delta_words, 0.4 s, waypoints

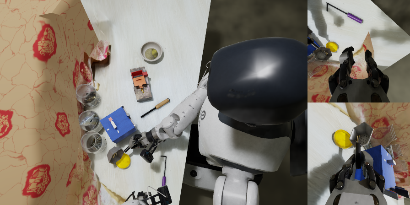R -120 1123 83, -85 40 -35, -53 -68 51, 17. L -31 1002 -165, 17 98 5, 32 0 -95, 32. Camera 1206, 0 96 27, 100 0 0

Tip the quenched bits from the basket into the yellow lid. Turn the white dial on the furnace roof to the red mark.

R right 5 down 4 near 3 tipaway 7 tipleft 8 close 17 L right 0 tipaway 0 open 1
